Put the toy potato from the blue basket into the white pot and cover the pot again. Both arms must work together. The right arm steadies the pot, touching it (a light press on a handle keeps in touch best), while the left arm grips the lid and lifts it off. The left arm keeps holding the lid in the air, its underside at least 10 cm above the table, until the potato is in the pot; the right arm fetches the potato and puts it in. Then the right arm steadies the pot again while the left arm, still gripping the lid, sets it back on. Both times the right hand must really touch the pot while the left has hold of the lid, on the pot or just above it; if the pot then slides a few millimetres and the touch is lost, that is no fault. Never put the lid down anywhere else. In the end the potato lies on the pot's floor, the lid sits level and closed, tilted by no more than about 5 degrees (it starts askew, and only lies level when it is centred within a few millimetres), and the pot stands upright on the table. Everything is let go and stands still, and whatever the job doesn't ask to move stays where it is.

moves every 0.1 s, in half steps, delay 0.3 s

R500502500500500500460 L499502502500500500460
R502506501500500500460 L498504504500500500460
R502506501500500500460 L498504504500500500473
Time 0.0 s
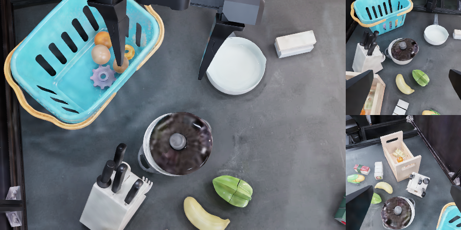C577 R497599286488562422401502516086 L524612234471566570593501537086

R500502500500500500460 L499502502500500500494
R500500500500500500472 L500500500500500500508
R500500500500500500486
hold
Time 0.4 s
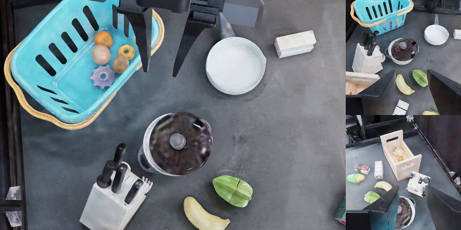C577 R497600286488562422401502516022 L523612235471566570593501538041

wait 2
R501502498
R504510493
R507520483498498499500
R507532474
R509542471496498503500
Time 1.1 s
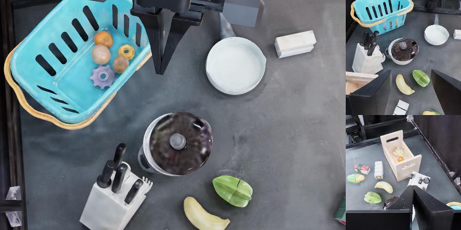C577 R497601285488562422401501516000 L523612235471566570593501538044

R515552467496496503500
R518560467495496502500
R522568468495496502500
R524576472495496502500
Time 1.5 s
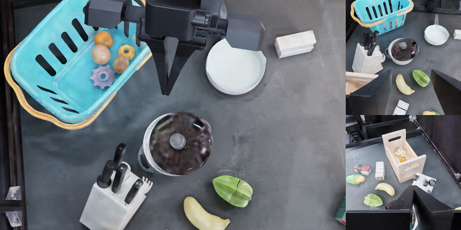C577 R499607281489560421401501515000 L523612235471566570593501538044

R527580476493494501500
R529584484493494501500
R532586492492496502500
R533588502493496501500
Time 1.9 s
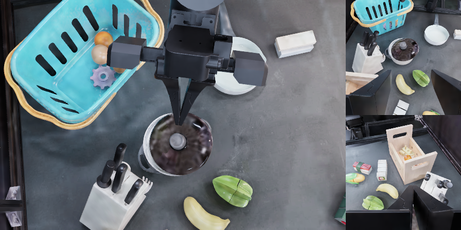C577 R503621275491557418401500511000 L523612235471566570593501538044

R531586510493494501500
R530582516493494501500
R528576524493496501500
R527572530493496501500
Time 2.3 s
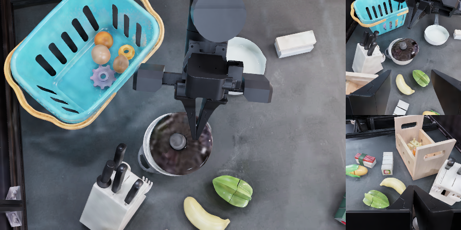C577 R510639274494553415400500508000 L523612235471566570593501538044

R522564535493496501500
R518556537494496499500
R515546535494496499500
R512538532
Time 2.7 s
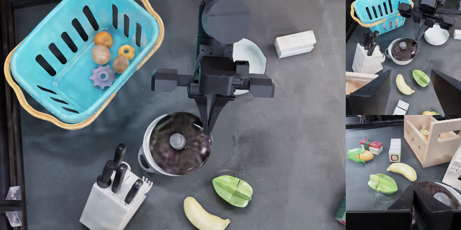C577 R516655280497548412400500503000 L523612235471566570593501538044

R507530529496498500500
R506520522
R502512513
R502504505
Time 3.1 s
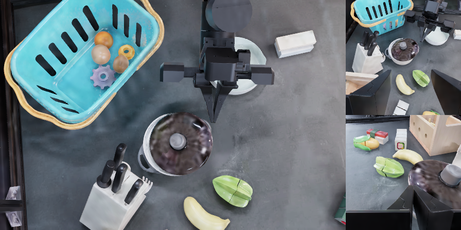C577 R519663287499545411400500501000 L523612235471566570593501538044

hold
hold
hold
hold
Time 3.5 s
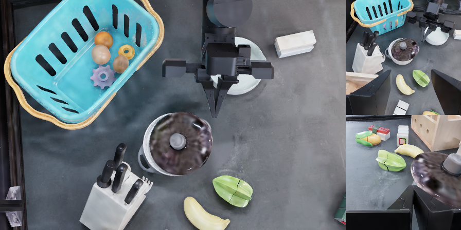C577 R519665288500544410400500500000 L523612235471566570593501538044

L496504507500498500500
L487512525501494498500
L474524547503490499500
L465534570505484498500
L456550585508480498500
L453562595508476498500
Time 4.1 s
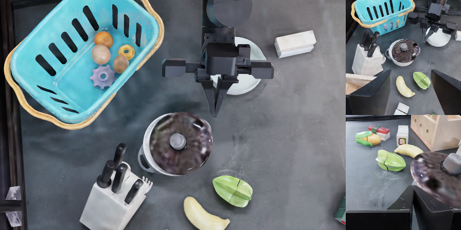C577 R519665289500544410400500500000 L522614238470566569592500540044

L454574598511474497500
L456584594513474498500
L460590587514474499500
L464594578513474498500
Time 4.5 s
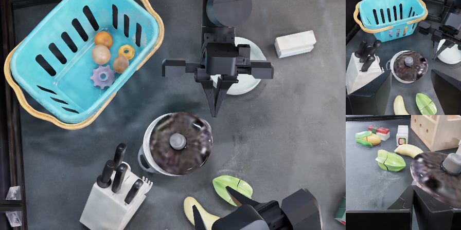C577 R519665289500544410400500501000 L512627258459562567584496554044

L474594565513476498500
L477586551513480498500
L484576539511484497500
L488556526508486498500
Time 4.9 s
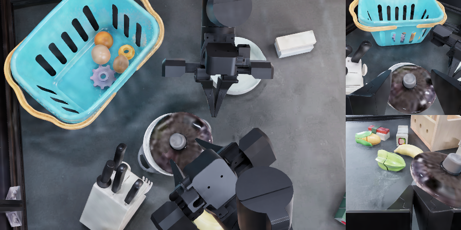C577 R519665289500544410400500501000 L506643272449557564574491566044

L495534513504492500500
L497514505
L499506502
hold
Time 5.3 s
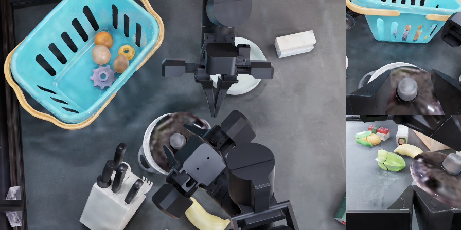C577 R519665289500544410400500501000 L503657279443554562566485573044

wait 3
R498504499 L500502500
R497506496 L500506500
R496506498502502501500 L498506499
R496506498 L498506499
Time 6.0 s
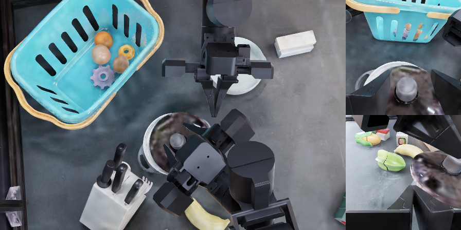C577 R519665289500544410400500501000 L503658280443553562566485574044

R496508498502502501500 L498506499
R498506499 L498506499500498500500
R498506499500502500500 L498506499
R496508498 L498508499
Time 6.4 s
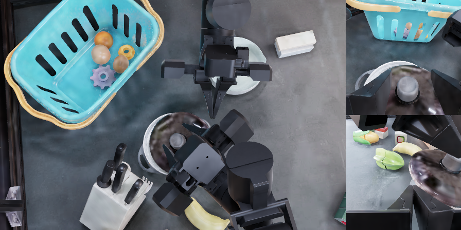C577 R519666288499545411400500501000 L502659280443553562566485574044

R496508498502502501500 L498506499
R498508499 L498506499
R497508496502504501500 L500508500
R497506496 L500508500498498499500
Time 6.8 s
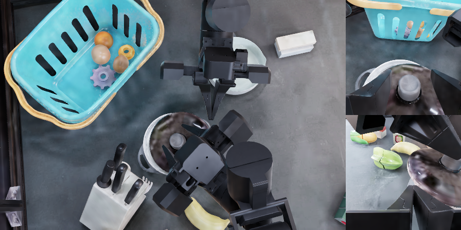C577 R518667288497545411400500503000 L502660280442553562565485574044

R496506498 L500508500
R495506497500502500500 L498504499
R496508498 L498504499
R498506499 L500506500
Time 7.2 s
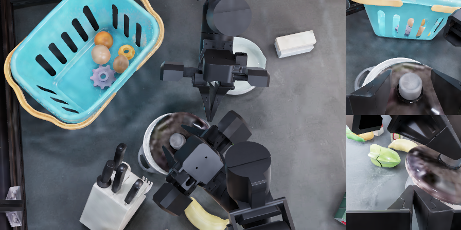C577 R518668287495546411400499505000 L502661280442554561565486575044

R499510502 L500508500
R500508500 L500506500
R500508500 L500506500
R500508500 L500508500
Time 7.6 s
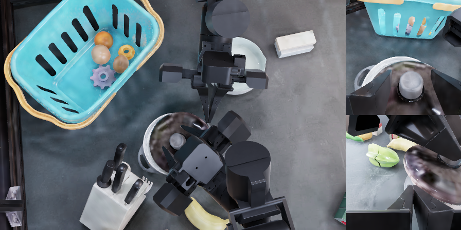C577 R517670287495546411400499505000 L502663280442554561565486575044

R499508502 L498506499
R500504500
R500504500
R500504500
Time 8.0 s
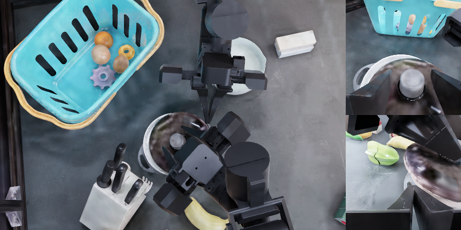C577 R517671287495546411400499505000 L502664280442554561565486575044

R500506500
R499506502
R500504500
R499506502
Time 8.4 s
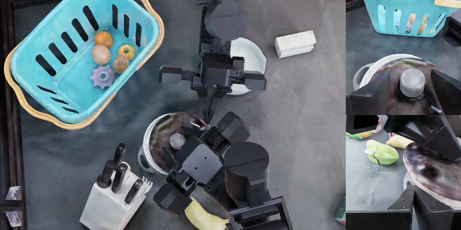C577 R517672287495546411400499505000 L502664280442554561565486575044

R500500500
R500500500
hold
hold
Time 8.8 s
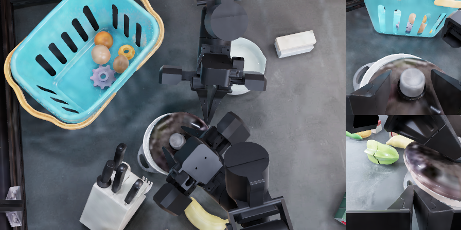C577 R517672287495545411400500505000 L502664280442554561565486575044

R500500500500500500506 L500498500500500500495
L500500500499500502495
L498498499499500502492
L500498500500500500492
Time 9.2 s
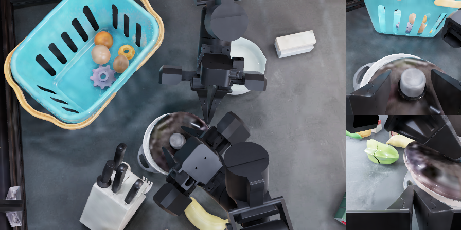C577 R517672287495546411400499505000 L502664280442554561565486575043

L500498500500500500495
L500498500500500500492
L500498500500500500492
L500500500500500500492
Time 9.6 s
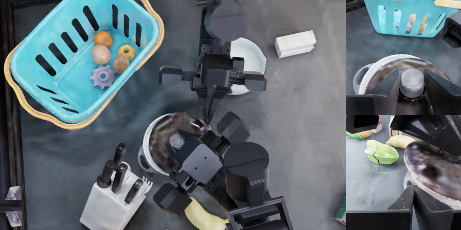C577 R517672287495546411400499505000 L502664280442554561565486575028

L501492498500500500492
L503480499500500500495
L506472497500500500492
L507470495500500500495
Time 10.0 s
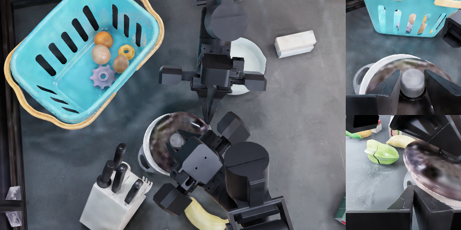C577 R517672287495546411400499505000 L502664279442554561565486575024

L507478495500500500495
R506484506505502503500 L510476494501504503506
R510466510513502505500 L514472491501508503500
R509444521524504502514 L530460482502514505500
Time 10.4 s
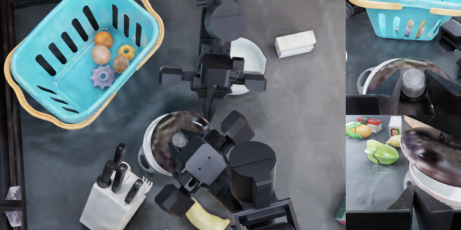C577 R517672287495546411400499505000 L503658279442554561565486575024

R503432529532508499513 L547450473501516507500
R494430533532514492524 L547454471501516507500
R485438535530518487512 L544458474502514505500
R480448532526522482520 L536466476500512504500
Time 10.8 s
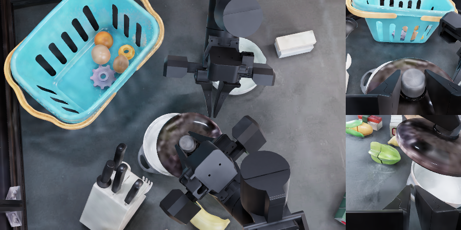C577 R519662290492559419400497508017 L509651275445552566571488569024

R478454529525524479509 L534468480500512504500
R474460527520524479514 L531472480500510504500
R473462524519526478505 L530474482500510504500
R474468522517528477500 L527474483501510503500
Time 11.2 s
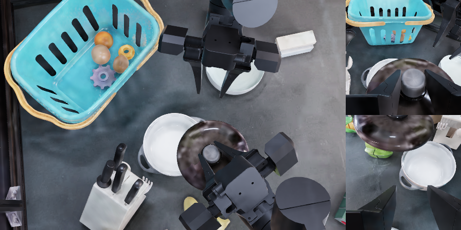C577 R516652296489572432402504520038 L516644271449549570577490563024

R474470522515528476500 L526474485501510503500
R473470520512528477500 L524476486501508503500
R473472520511530479500 L524478486500508504500
R474474518511532479500 L522478485500508504500
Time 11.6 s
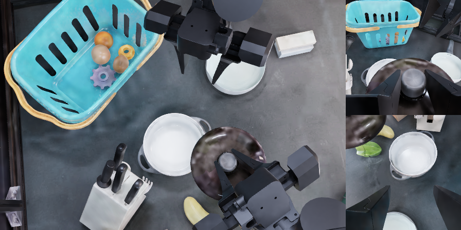C577 R510645301489582444409514540048 L521638268452548574581491558024

R473476517510532478500 L522478485500508504500
R474476515507532479500 L524480486499508502500
R475476513507532479500 L521480486499506502500
R475476513507532479500 L521478486501506503500
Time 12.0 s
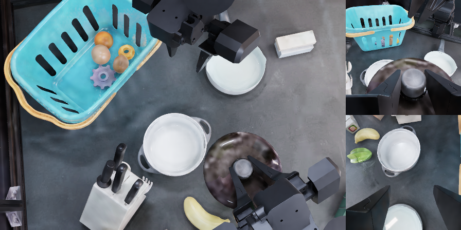C577 R505640305490588453423523559048 L526633265455546577584493553024

R474478515507532479500 L521478486501508503500
R475478513504532480500 L521480486501508503500
R473478513502532479500 L521480486501508503500
R474478511502532480500 L521480486500506504500
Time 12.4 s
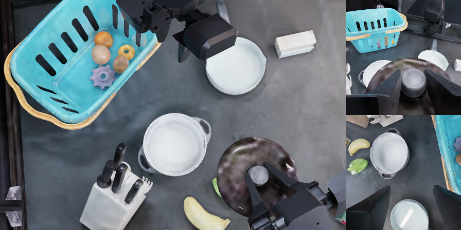C577 R499634308494592460445530578048 L531628262459545579587495549024

R474480511502532480500 L520480488500506504500
R474480511502534480500 L518480487501506503500
R474478511500534479500 L518480487501508503500
R474478511500534479500 L520480488501508503500
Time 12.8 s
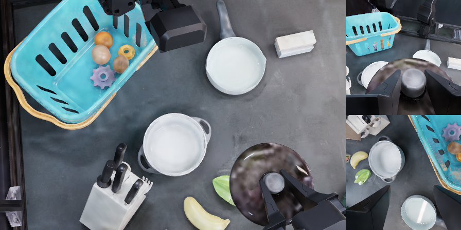C577 R494631311498593462465535587048 L534625260462544581589496544024

R472478510497534480500 L520478488501508503500
R473480508497534480500 L521478486501506503500
R473478508497532480500 L521478486501506503500
R471478507497532480500 L521480486501506503500
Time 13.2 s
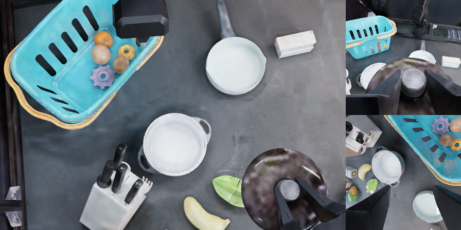C577 R489626313502593463492537592048 L538621257465543583592498540024

R470480509495534479500 L520478488501508503500
R484488505498520487500 L511488492
R495496502500506496500 L504494497
hold
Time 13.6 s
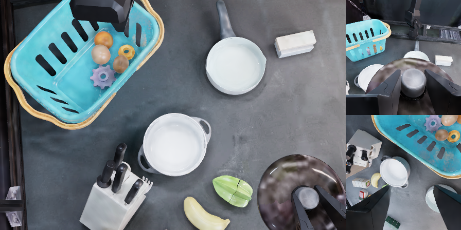C577 R483622315505591460519539590048 L542617255468542585593499536024

hold
hold
hold
R496514495504504497500
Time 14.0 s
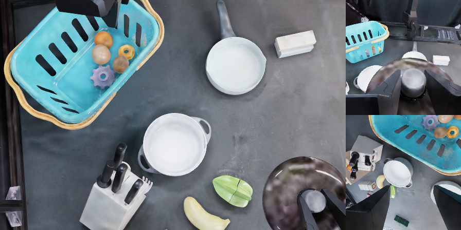C577 R482621315507591459526538589048 L543616254469542585594500534024

R482552488516510491500
R467602485535520482500
R463644489550526475500
R468668501557530474500
R478672515560528478500
R492656527556526480500
